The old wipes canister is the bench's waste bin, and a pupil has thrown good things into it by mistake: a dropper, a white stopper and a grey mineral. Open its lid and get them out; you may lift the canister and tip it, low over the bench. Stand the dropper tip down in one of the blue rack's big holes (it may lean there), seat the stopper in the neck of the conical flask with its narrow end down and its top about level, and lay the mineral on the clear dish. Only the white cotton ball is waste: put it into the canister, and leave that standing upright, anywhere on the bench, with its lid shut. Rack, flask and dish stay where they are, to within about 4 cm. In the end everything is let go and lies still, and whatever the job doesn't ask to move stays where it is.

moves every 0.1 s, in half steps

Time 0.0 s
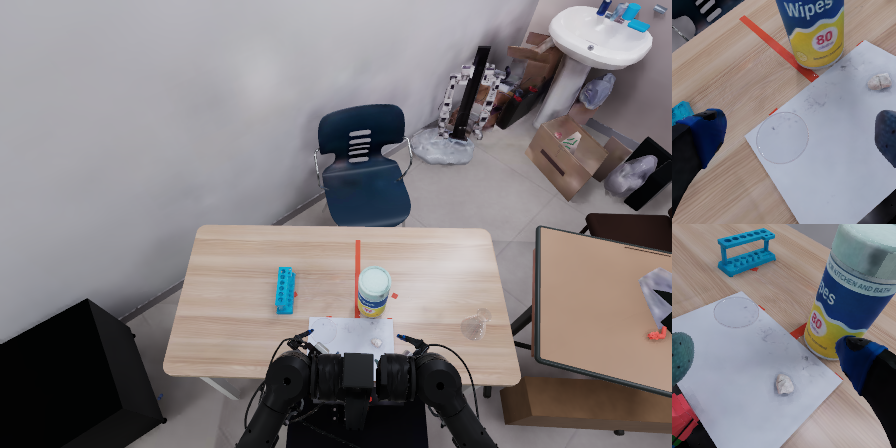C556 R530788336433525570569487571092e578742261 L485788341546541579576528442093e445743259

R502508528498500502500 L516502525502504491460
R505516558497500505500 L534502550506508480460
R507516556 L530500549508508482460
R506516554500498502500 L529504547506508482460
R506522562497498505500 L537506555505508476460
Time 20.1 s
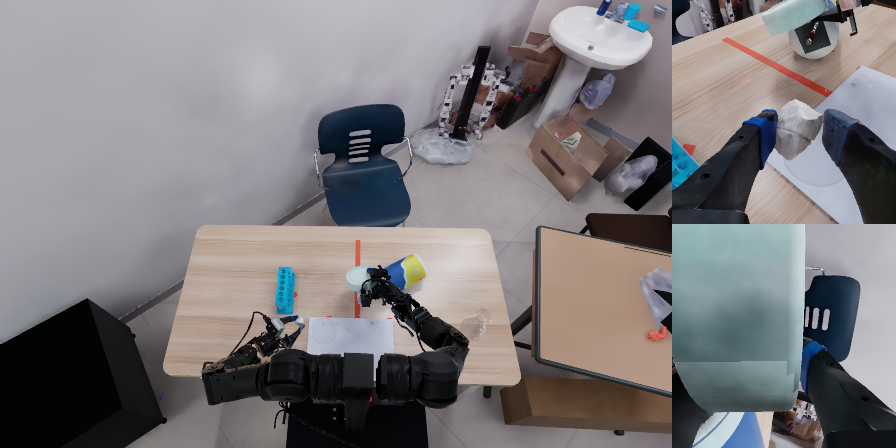C556 R520809407452546575485412545032e572761329 L465800361575517564565499424028e421746302

R494510491
R494510491
R494510493
R494508493
R496508493
R496508493
R496508493
R496508493
R496508493
R496508493
R496508493
R496508493
R496508493
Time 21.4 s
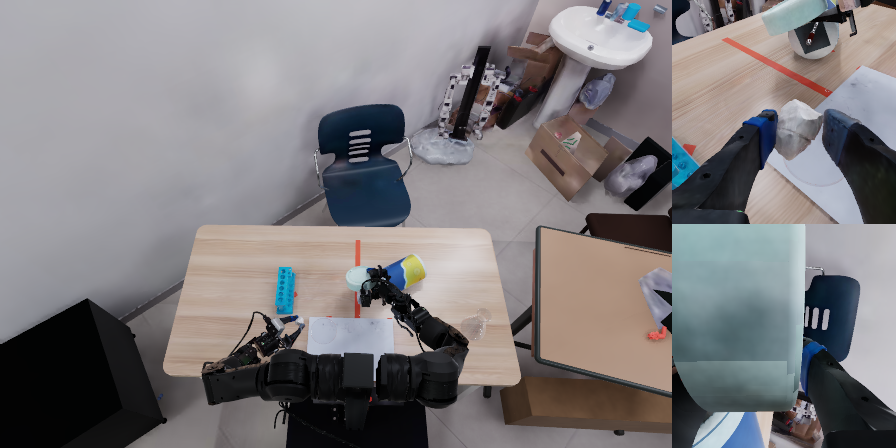C556 R520809407452546575485412545032e572761329 L465800361575517564565499424028e421746302

R487510480503498493490
R478512468509498488490
R470516458511498483490
R463516453509496484490
R464518451509494484490
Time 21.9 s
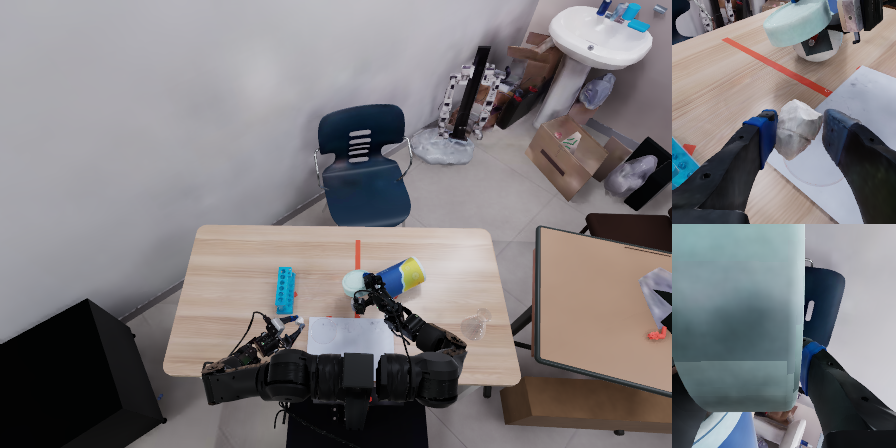C556 R517809402459542581476409534032e571763326 L465800361575517564565499424028e421746302

R465518453509494484490e484522473
R470518458507496486490e481522471
R475518465504500489490
R481516471502498491490
R482518473500496492490
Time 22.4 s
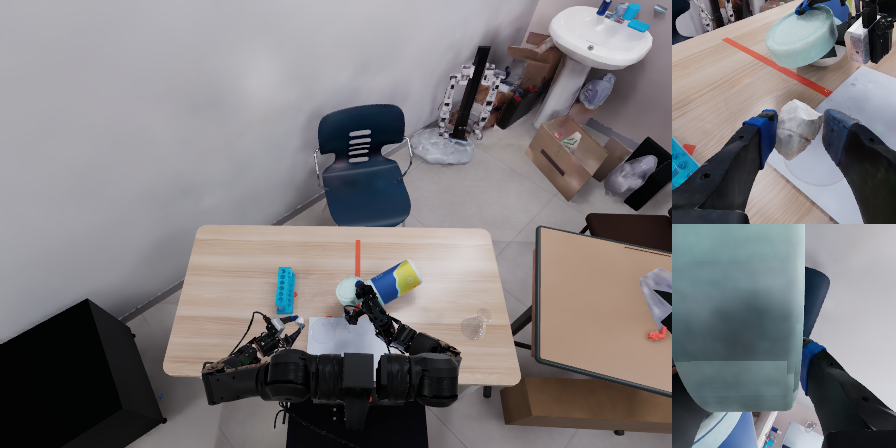C556 R512810396463538585465410525032e567767322 L465800361575517564565499424028e421746302

R484516473500496492490
R484518473500498492490e487514478
R486518474500498492490e484514477
R489518478501500494490
R489518480501498494490
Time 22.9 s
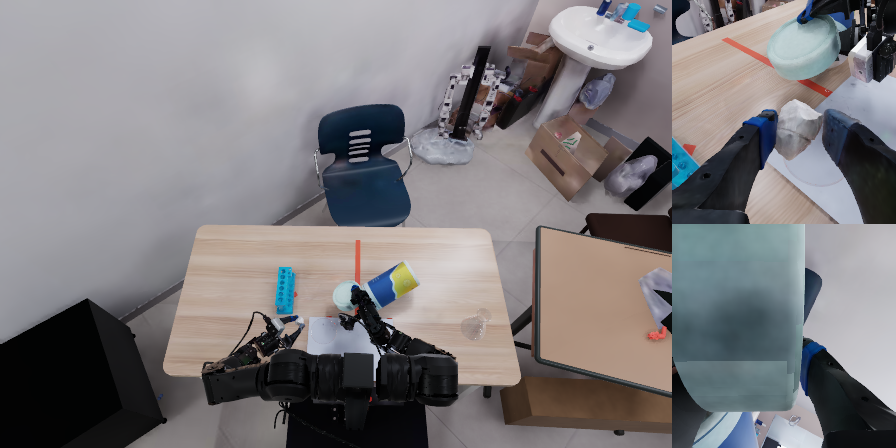C556 R509811393466535587459411520032e564769319 L465800361575517564565499424028e421746302

R489518478502498491490
R488520476502498491490
R489520478500498492490
R489520480500498492490
R489520478500498492490
